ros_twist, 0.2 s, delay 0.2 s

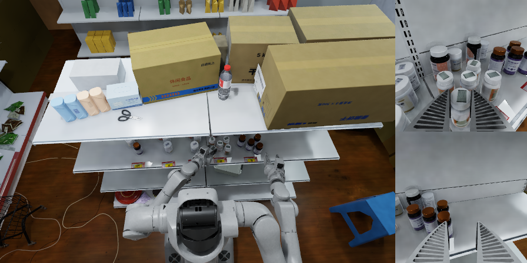R 389 -455 161, 86 -22 -46, -25 -97 0, 54. L 500 -116 86, 70 -50 -50, -58 -81 0, 39. Camera -159 4 1304, 55 -2 -84, -5 -100 -1

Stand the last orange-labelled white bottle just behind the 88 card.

right_twist: {linear: {x: 0.000, y: 0.000, z: 0.000}, angular: {x: 0.00, y: 0.00, z: 0.00}}
right_gripper: {position: 0.055}
left_twist: {linear: {x: 0.003, y: 0.000, z: -0.021}, angular: {x: 0.00, y: 0.00, z: 0.00}}
left_gripper: {position: 0.032}
